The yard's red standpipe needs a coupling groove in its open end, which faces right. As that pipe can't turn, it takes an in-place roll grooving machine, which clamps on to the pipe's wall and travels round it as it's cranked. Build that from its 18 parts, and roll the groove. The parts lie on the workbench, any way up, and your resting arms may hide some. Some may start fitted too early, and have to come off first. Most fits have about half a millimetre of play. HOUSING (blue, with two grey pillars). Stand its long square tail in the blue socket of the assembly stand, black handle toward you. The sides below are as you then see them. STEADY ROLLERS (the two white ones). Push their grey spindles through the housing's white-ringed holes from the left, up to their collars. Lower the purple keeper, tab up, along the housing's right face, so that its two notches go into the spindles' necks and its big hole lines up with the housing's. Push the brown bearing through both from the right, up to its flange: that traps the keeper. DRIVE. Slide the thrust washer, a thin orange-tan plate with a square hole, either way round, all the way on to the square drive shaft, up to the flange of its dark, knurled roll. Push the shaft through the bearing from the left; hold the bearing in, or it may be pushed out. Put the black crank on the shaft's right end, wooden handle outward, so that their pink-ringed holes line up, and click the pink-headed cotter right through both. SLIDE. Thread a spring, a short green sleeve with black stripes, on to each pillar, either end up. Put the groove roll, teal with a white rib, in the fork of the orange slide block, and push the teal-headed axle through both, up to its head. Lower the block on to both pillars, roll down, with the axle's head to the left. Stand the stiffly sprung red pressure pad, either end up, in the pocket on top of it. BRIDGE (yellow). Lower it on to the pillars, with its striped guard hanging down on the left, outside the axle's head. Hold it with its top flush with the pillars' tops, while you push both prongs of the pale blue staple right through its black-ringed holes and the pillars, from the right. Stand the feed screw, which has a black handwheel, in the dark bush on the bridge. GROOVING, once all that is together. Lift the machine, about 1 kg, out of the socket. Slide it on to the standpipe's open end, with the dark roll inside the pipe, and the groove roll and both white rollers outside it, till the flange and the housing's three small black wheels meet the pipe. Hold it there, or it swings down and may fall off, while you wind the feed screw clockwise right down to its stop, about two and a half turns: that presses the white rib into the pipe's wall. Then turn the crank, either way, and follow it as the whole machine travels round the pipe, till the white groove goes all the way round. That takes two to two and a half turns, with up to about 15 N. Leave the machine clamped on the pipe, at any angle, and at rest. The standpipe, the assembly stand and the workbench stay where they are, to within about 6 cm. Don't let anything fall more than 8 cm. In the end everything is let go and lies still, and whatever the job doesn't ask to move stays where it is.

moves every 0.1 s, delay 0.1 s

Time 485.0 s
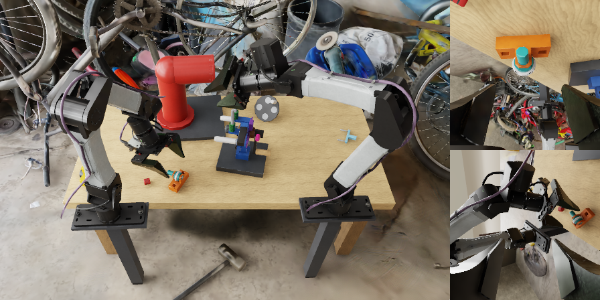C548 R498667458419543540545589496062 L462732435533593483547499588086

R517491534477508515500 L497507499499499504500
R508505519484504509500 L498506502500499504500
R503509509490502505500 L498505502500499504500
R498504501495499504500 L498505502500499504500
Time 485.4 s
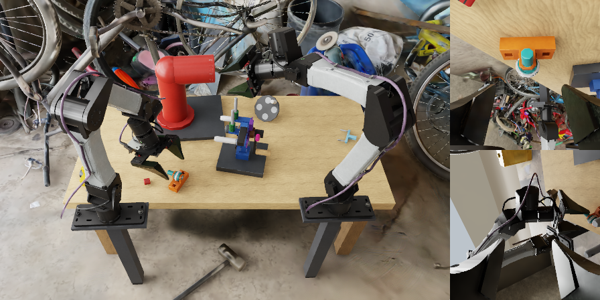C548 R502668466419544540538590478062 L462732435533593483546500589086

R497504499497499503500 L497505501500499504500
R497504500498499503500 L498505501500500503500
R497504500498499503500 L498504501
R497503500 L499503501
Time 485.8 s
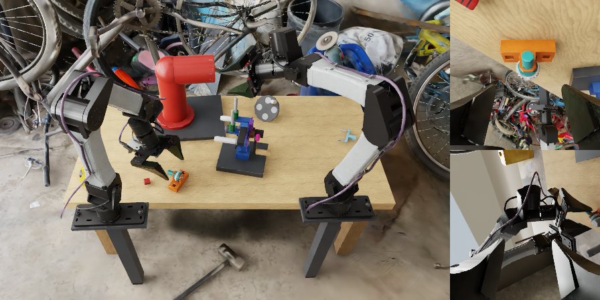C548 R502668466418543538537590478062 L461733435530594483546501589086

R497503500
R498503500
hold
hold
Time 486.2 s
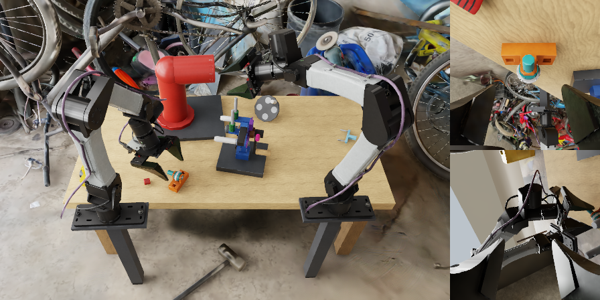C548 R502669466417542537535590476062 L461734435530594483546502589086

hold
hold
hold
hold
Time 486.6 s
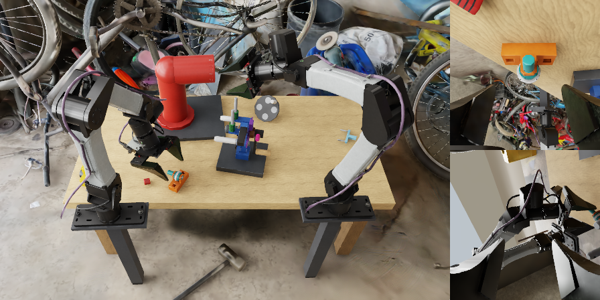C548 R502669466417542537535591477062 L461734435530594483546502589086

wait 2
L505503506503499498500
L509507512506499497500
L511517510506499497500
L511526504504499497500
L507528496501499499500
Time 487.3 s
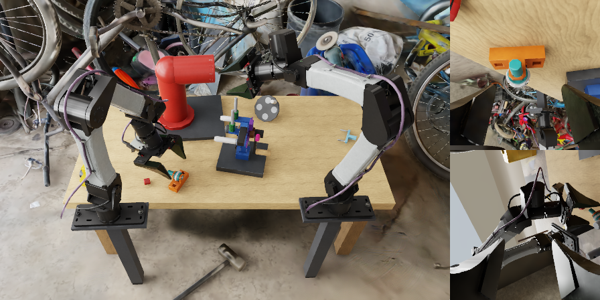C548 R502669466417542537535591477062 L464739437531594487546497589086

L504525493499499500500
L503519496
L503517496499498499500
L500515492498499500500
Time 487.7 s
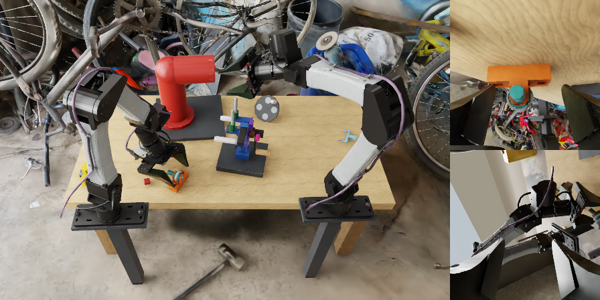C548 R502669466417542537535591477062 L465744436531594486546498589086

L498516488496499501500
L497515489497500502500
L496514490498500503500
L494514491499501503500
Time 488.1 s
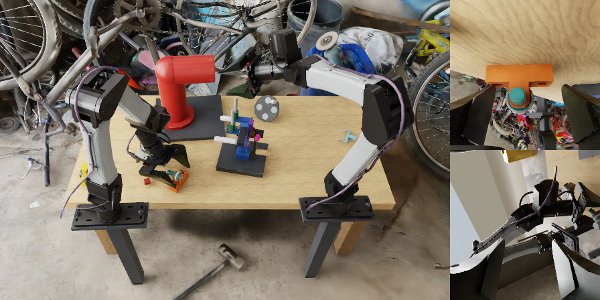C548 R502669466417542537535591477062 L466744435534593483544500590086

L494514492500501504500
L494514492500501504500
L494514492500501504500
L494514492500501504500
L494514492500501504500
L494514492500501504500
L494514492500501504500
L494514492500501504500
L494514492500501504500
L494514492500501504500
L493515492501501504500
L492516493501501505500
L492517492501502505500
L491518492501502505500
L490519491501502506500
L490520490501502506500
L489521489501502506500
L489521489501502507500
L490520490501502506500
L490520491502502506500
L490520491502502506500
L490520491502502506500
L490520491502502507500
L489520492502502507500
L489520492502502507500
L490520492502502507500
L489520492502502507500
L489520492502502507500
L489520492502502507500
L489520492502502507500
L489520492502502507500
L500500500500500500500
hold
L498502497
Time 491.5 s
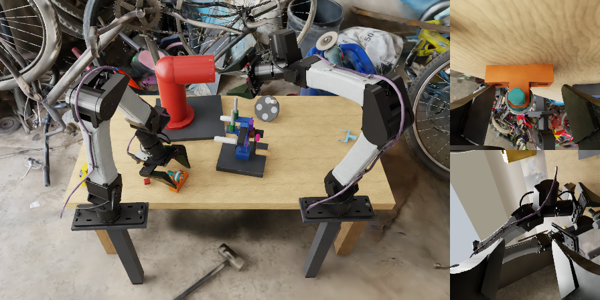C548 R502669466417542537535591476062 L466744435535592483544500590086

L498503498
L498503498
L498503498
L498503498
L498503498
L498503498
L497500497499500502500
L496497496
L494498494499500504500
L492498492500500506500
L490497491500500507500
L490497490501500507500
L490497491500500505500
L492497490499500503500
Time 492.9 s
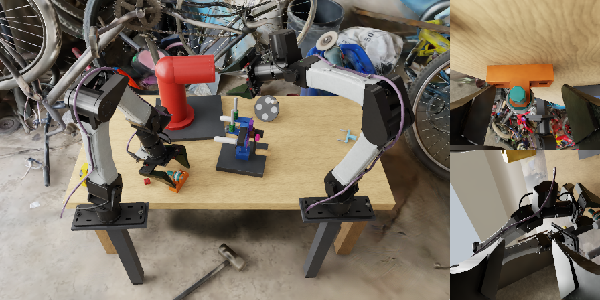C548 R502669466417542537535591476062 L465744435531594485544499590086

L494497490498500502500
L494497490
L494497490
L495497492
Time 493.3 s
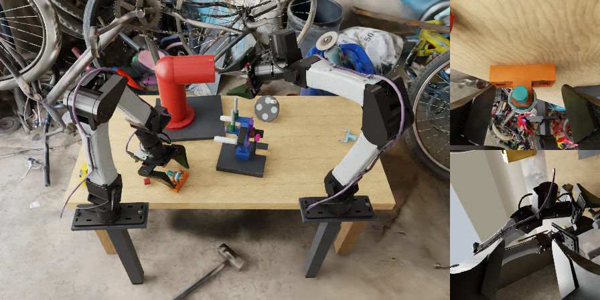C548 R502669466417542537535591476062 L465744434530594485544500590086

L497498495
L498500498
L499500499
hold
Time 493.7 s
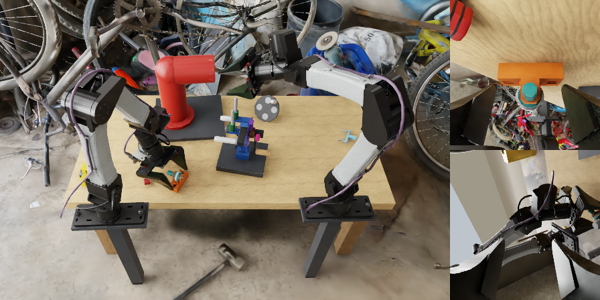C548 R502669466417542537535591476062 L464743432529594483544502590086

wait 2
L501502503501499500500
L502504504502499499500
L502506505
L503507506503498499500
L504508509504498498500
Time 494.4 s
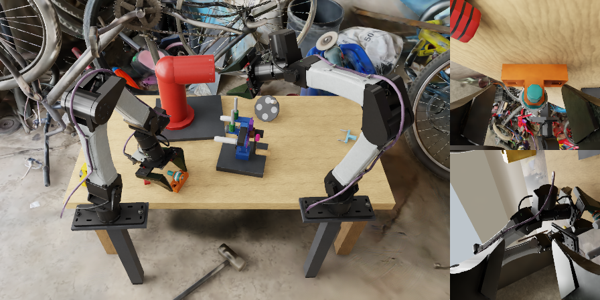C548 R502669466417542537535591476062 L464744432529594483544502590086

L504509509503498498500
L503511508503498499500
L503513508502498499500
L502513505
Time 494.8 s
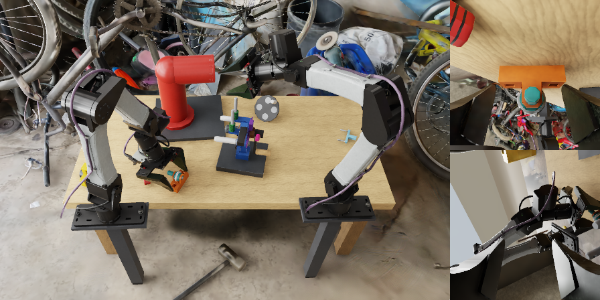C548 R502669466417542537535591476062 L464745432530594485544501590086

L501512504500498500500
L502509504
L502508504
L502507504
